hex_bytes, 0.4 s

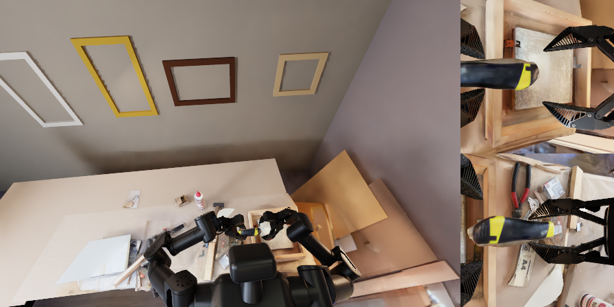R 157 1172 399, -57 82 -4, -7 0 100, 79. L 68 1190 395, 64 77 5, 8 0 -100, 42. Camera 1336, -2 75 66, 100 2 0

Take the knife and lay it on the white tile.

8057FE8658018127FF47D800800800800800800FFF
